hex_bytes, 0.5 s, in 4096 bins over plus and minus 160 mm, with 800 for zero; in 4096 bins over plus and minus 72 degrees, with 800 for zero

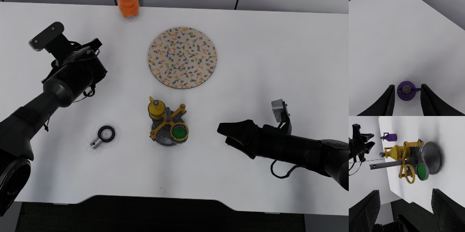R 121 723 193, -85 42 33, 38 91 -16, 60. L -269 745 390, -45 76 47, 72 0 70, 30. Camera 872, 0 95 31, 100 0 0

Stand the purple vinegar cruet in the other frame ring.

80080080080080080063F73280898780D7F07F2AEB
